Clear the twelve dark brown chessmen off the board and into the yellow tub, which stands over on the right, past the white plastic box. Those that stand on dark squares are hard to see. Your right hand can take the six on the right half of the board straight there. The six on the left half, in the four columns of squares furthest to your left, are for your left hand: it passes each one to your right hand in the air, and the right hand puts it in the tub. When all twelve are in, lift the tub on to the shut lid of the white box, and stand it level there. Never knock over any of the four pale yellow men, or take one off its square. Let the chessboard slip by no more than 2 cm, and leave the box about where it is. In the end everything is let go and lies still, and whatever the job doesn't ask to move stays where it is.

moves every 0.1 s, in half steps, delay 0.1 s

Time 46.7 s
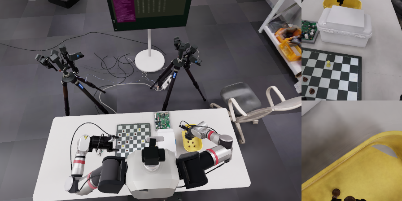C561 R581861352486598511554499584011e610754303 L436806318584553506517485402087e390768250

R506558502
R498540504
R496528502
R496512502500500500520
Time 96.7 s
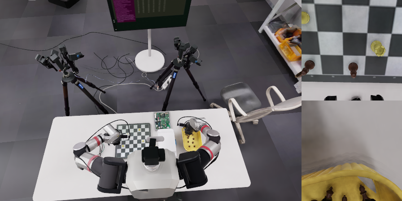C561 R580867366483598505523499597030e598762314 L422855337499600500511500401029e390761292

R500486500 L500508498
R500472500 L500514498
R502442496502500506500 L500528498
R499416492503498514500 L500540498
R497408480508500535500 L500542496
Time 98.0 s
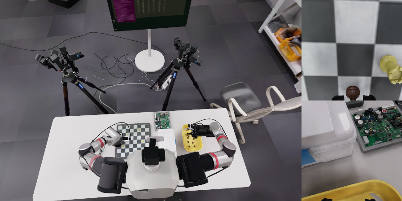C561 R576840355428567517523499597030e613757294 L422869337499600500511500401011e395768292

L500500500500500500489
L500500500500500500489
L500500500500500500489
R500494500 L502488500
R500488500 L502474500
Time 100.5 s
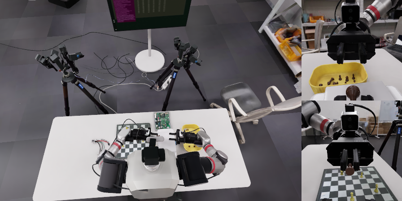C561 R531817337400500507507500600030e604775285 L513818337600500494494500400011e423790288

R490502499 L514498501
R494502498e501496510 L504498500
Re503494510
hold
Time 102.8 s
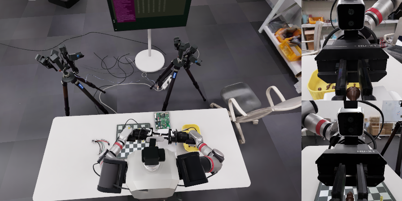C561 R516818338400500506506500600015e600778287 L515817337600500494494500400029e425790289

L496502500
R512500501 L486502501
R526500500 L476502502
R556502502498502496490 L451504507499498508500
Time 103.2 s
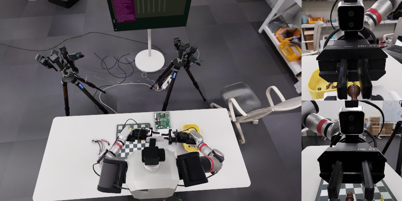C561 R519818337400500505505500600015e601777287 L512817337600500493493500400030e422789288

R580504506499502490490 L431504507499496514500
R603512515498504476490 L409506512498496528500
R617518522495504464490 L395510515497496538500
R614528530493506453490 L390510518499494544500
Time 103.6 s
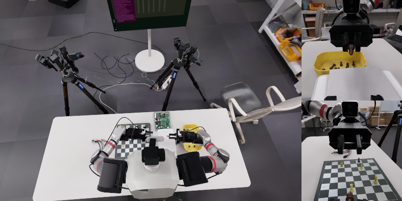C561 R539820339402516507508502600015e608768287 L494819340598519496496497400030e409783287

R608534536494506447490 L392512519499494548500
R594538539494504445490 L395514517499494548500
R583542544494504443490 L398516519498494550500
R571548547494504441490 L400520519498496552500
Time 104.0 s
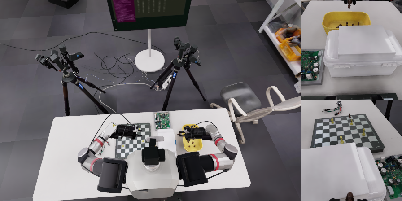C561 R560830347417555509514504599015e614755292 L471823344585553500504494400030e394769288

R565552549492506441490 L402520521498496552500
R555558550494504443490 L404524521498494552500
R551564550494504443490 L406526521498494552500e487460519
R543574549494504445490 L410530522496494552500e496474522
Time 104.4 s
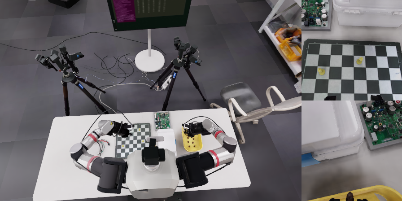C561 R573844357449586508520503598015e612751302 L450828348557582502511494401030e388758292

R535580549494502447490 L412534522496494552500
R521580538495502458490 L414544522498494554500
R514576531496502466490e439554538 L416550520498494554500
R509566519497500482490e448556520 L433560517497496546500
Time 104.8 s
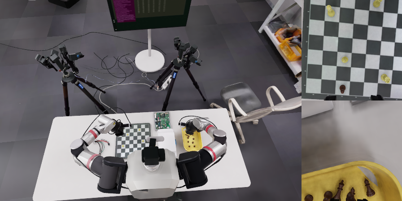C561 R580862364481598504523500597015e602757313 L431838352520598501518498402030e390756298

R499554514500500496490 L443568516497496542500
R501536508 L463568509496498526500
R496522506 L482562505497500512500
R498508506502502500516 L490544501
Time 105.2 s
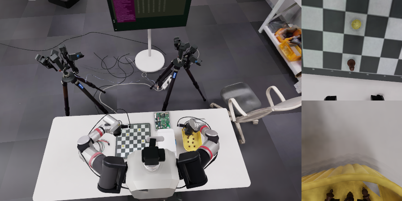C561 R581870365483599504523500597015e594765315 L422852355500600500520500402030e396760303

R498502506502502500516 L498528500
R500498504500500500513 L500514500
L502506498
R498498504
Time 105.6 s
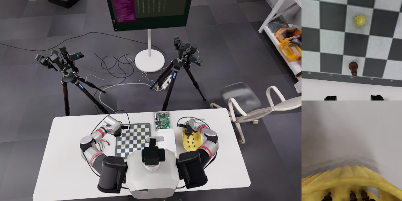C561 R580871365484599504523500597030e593766315 L422855355499600500520500402030e398762303

R498498504
R498498504
hold
hold
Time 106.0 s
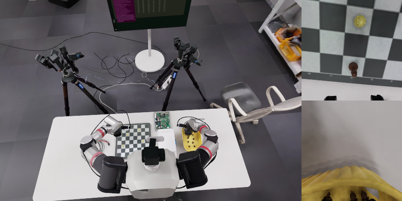C561 R580871366483599504523500597030e594765316 L422855355499600500520500402030e398763303

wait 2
R500486500 L500508498
R500472500 L500514498
R502440494503498508500 L500528496
R501416490505498514500 L500540496
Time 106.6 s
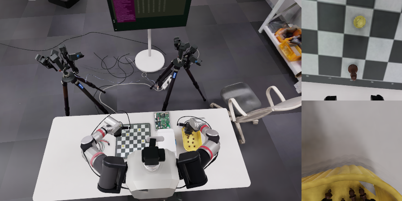C561 R579864366480598505523500597030e599761313 L422858355499600500520500402030e400764303

R502404478508500533500 L500542496
R492400465510500551500 L500540498
R501426460512502553500 L500532498
R497454460510502553500 L498524498
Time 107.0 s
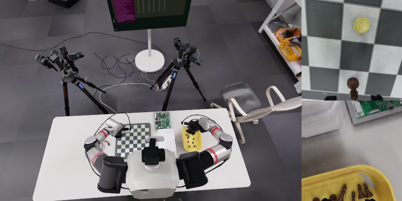C561 R577844361449585512522499598030e611753303 L422866354499600500520500402030e404768304

R499480464507504543500 L498514500
R500492474508504535500 L500510500
R499498480504502522500 L502506500500500498470
R501500488501502512500 L500502500500500498470
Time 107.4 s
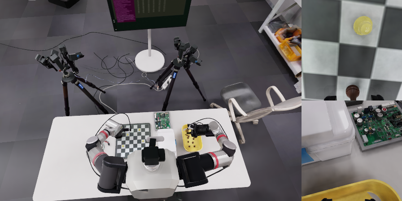C561 R576840355429568517523499597030e613757295 L422869354500600500519500402015e405770304

R498500494 L500500500500498500485
R500502496 L500500500500498500490
L500500500500500500490
L500500500500500500490
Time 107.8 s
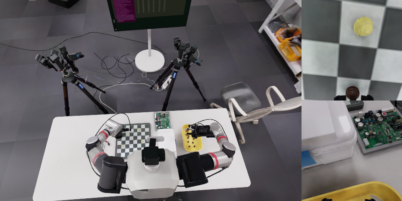C561 R576840354427567517523500597030e613758294 L422869354500600500520500402011e404769304

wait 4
R500494500 L502486500
R500488500 L502472498
R502474500 L512444499503502488490
R500464498500500502500 L524424496504504476490
R494448494501498510500 L547412491503506460490
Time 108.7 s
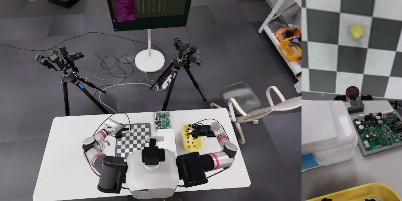C561 R576835354427566517523500597030e615755292 L426858353509600501519499402011e399765301

R491438487503496516500 L567410485504508448490
R479438479504494524500 L579420484506506444490
R468442472504492530500 L583430482504506444490
R458456467505492536500 L590436480504506444490
